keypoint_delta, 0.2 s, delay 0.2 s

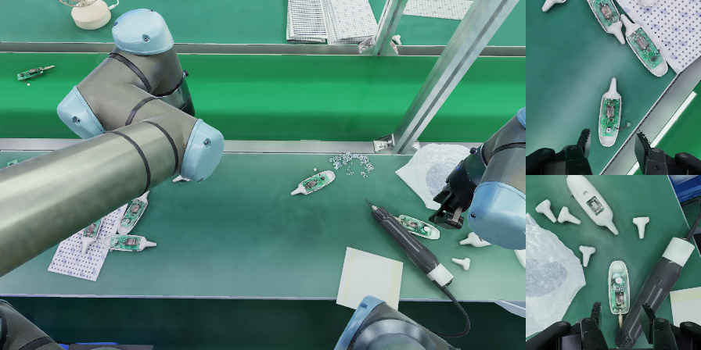R 353 658 253, -2 100 1, -44 0 -90, 44. L -161 654 400, 3 100 1, -55 0 84, 49. Camera 770, 0 89 45, 100 0 0

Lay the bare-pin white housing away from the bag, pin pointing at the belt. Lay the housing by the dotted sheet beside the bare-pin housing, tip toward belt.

R496546499501501494512501499 L513549508494501501492500489
